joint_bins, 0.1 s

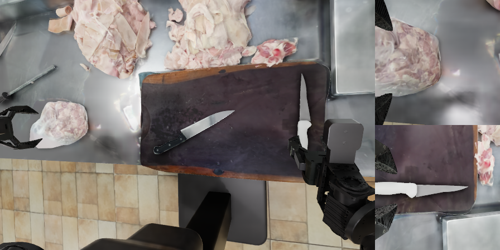R joints -15 -118 57 -148 -113 6 -32, 252 -362 123, 37 -1 -93, -2 -100 0, 51. L joints 61 73 54 -94 2 -5 -77, 299 563 131, 6 -19 -98, -99 -12 -4, 95. Camera 300 -219 750, -1 30 -95, -2 -95 -30

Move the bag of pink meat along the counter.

128 128 128 128 128 128 128 141 130 131 128 130 129 127 127 255
